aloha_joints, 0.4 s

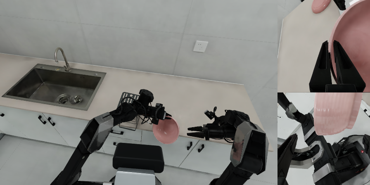R joints -12 109 -79 81 69 -66, 264 -244 227, 11 94 -33, 66 -31 -68, 93. L joints -49 132 -119 14 -37 57, 331 -147 243, 5 -93 -37, -80 19 -57, 7. Camera -94 -4 876, 68 3 -74, 7 -100 2
[-0.847, 2.313, -2.069, 0.239, -0.643, 1.000, 0.07, -0.215, 1.900, -1.379, 1.413, 1.198, -1.153, 1.00]

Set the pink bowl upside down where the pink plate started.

[-0.847, 2.313, -2.069, 0.239, -0.643, 1.000, 0.00, -0.251, 1.924, -1.352, 1.392, 1.238, -1.147, 1.00]
